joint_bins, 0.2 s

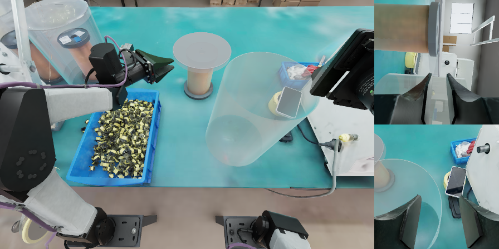R joints -13 49 64 -30 1 0, 287 -299 346, 94 -24 -26, -24 -97 0, 56. L joints -5 109 63 40 41 -86, 483 51 212, 69 -72 -8, 5 -6 100, 21. Camera 55 -17 558, 49 1 -87, 1 -100 -1

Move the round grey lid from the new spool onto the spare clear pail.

129 128 129 128 129 128 163 128 128 128 128 128 128 60
